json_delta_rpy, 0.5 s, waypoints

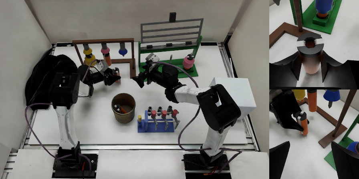R 412 5 163, 61 79 -11, 79 -61 0, 84. L 466 129 71, 43 -90 -4, -90 -44 2, 37. Camera -178 14 954, 52 1 -85, 0 -100 -2

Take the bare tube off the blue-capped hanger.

{"right": {"position": {"x": -0.1, "y": 0.0, "z": 0.0}}, "left": {"position": {"x": 7.8, "y": 4.1, "z": -13.9}, "rotation": {"roll": 0.2, "pitch": -1.2, "yaw": 0.1}, "grip": 0.00}}
